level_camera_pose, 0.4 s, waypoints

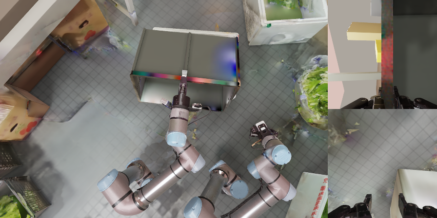R 461 1290 107, 2 88 48, -100 1 3, 48. L 38 970 322, 12 14 98, -2 99 -14, 17. Camera 1722, -5 98 17, 100 6 0
R615822277502588548400501503048 L510743331512514598498599486017

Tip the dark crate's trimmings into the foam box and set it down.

L497756315507564576494576436000
